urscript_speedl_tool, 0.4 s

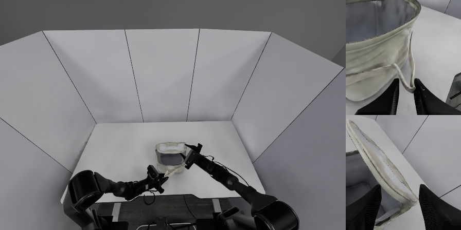R 73 685 399, -64 30 71, 53 -49 69, 48. L -34 818 299, 74 48 47, 60 -15 -78, 19. Camera 904, 1 71 70, 100 -1 0

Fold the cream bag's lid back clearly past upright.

speedl(in_tool([0.031, 0.071, 0.052, 0.26, 0.08, 0.47]), a=5) # right
rq_move(132) # right
speedl(in_tool([0.000, 0.000, 0.000, 0.00, 0.00, 0.00]), a=5) # left
rq_move(240) # left
